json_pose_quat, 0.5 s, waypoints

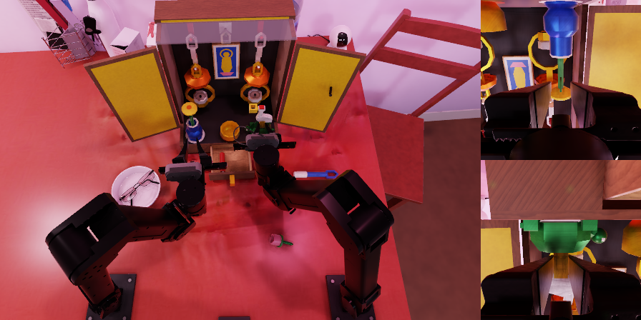R 461 -83 108, 98 4 -18, -5 100 0, 16. L 379 109 151, 100 10 0, -10 100 0, 23. Camera -5 -4 861, 43 -2 -90, 0 -100 2
{"right": {"position": [0.461, -0.083, 0.108], "rotation": [0.641, -0.017, 0.768, 0.015], "gripper": 0.016}, "left": {"position": [0.379, 0.109, 0.151], "rotation": [0.706, -0.033, 0.706, 0.035], "gripper": 0.023}}

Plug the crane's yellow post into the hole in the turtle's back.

{"right": {"position": [0.460, -0.083, 0.106], "rotation": [0.637, -0.021, 0.771, 0.011], "gripper": 0.030}, "left": {"rotation": [0.706, -0.032, 0.707, 0.035]}}
